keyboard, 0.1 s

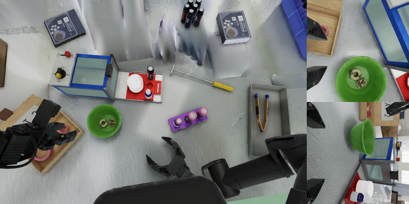R 4 778 26, -71 33 63, 66 0 75, 95. L -334 686 77, 9 96 26, 88 5 -48, 53. Camera 830, 0 96 27, 100 0 0

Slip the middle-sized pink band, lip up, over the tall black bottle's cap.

L> a13 f9 w2 i1 q2 x1
